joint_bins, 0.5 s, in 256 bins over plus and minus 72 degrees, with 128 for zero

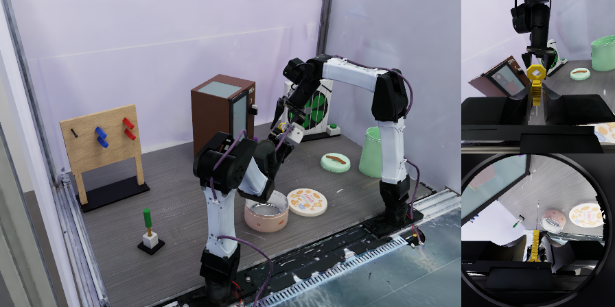R joints 16 106 105 -70 -29 59, 340 -91 226, 14 54 -83, -56 -65 -52, 45. L joints -57 89 32 74 -6 31, 271 -43 248, 61 -74 29, -59 -66 -46, 19. Camera -624 606 853, 75 -40 -52, -47 -88 0

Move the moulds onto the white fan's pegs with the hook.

128 128 127 128 128 129 132 128 128 128 128 128 128 0
